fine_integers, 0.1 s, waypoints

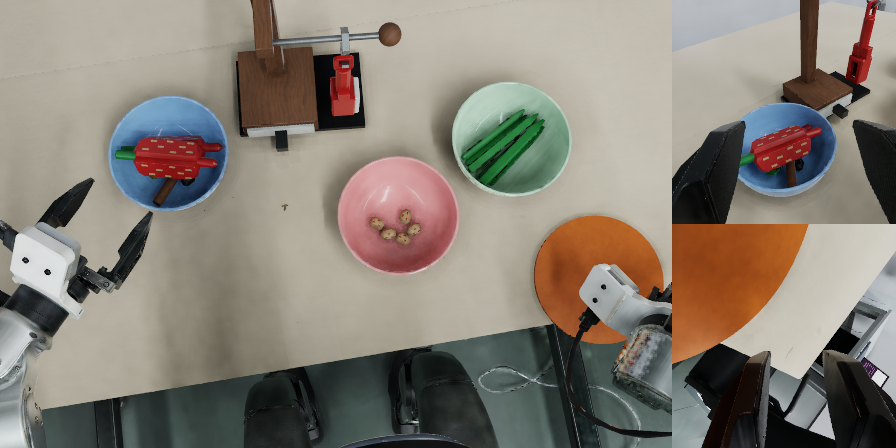R 175 -360 45, 46 -62 -64, 60 -31 73, 29. L 312 216 161, 79 -57 -23, -59 -80 -6, 60. Camera 146 27 816, 19 -2 -98, -12 -99 0
17516,-36034,4514,20259,10318,1778,2913,31156,21577,16085,21009,-7466,16890,5980

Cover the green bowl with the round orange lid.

13089,-34779,3254,16463,10302,4703,3430,31141,21532,16109,21076,-7520,16963,5973
